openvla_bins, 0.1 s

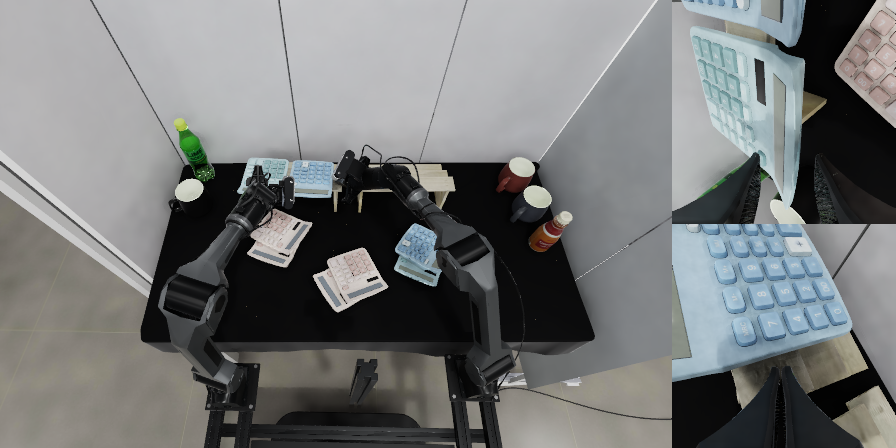R 12 -123 1056, -60 -4 80, 40 -88 26, 0. L -212 -85 997, -22 -14 97, -4 99 13, 32. Camera 985, -1 -50 -87

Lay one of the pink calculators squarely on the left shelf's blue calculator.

128 128 128 127 127 129 0 135 134 124 130 129 115 74
